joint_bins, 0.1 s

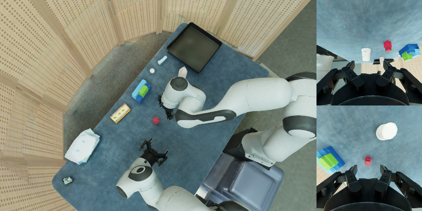R joints -10 9 26 -129 6 144 82, 539 -75 174, 8 16 -98, -90 44 -1, 66. L joints -10 11 11 -137 -68 116 -79, 458 88 145, -3 -81 -58, 100 -6 3, 85. Camera 398 184 1262, 16 -24 -96, -82 -57 0

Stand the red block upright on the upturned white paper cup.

140 140 121 139 110 122 151 199 133 128 133 131 137 121 129 254
